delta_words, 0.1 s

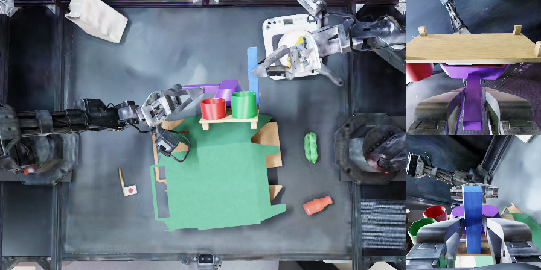R 106 567 155, -93 31 -18, 22 89 39, 22. L -8 612 122, 92 -33 22, 22 88 42, 17. Camera 852, -1 100 4, 100 1 0

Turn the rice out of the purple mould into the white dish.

R left 1 up 14 near 4 tipaway 12 tipleft 1 close 22 L left 2 down 4 away 8 tipaway 11 ccw 1 close 17
